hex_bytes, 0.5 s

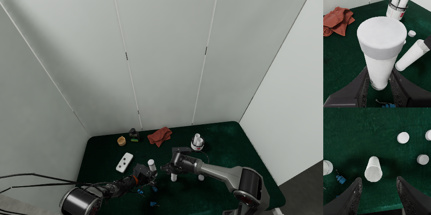R 56 819 321, 2 98 20, 100 -2 1, 56. L -77 853 334, 59 54 60, 78 -18 -60, 31. Camera 975, -2 71 70, 100 3 0

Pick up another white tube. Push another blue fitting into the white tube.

8037FE80C7EB8007EA7039655359F187787183EFFF
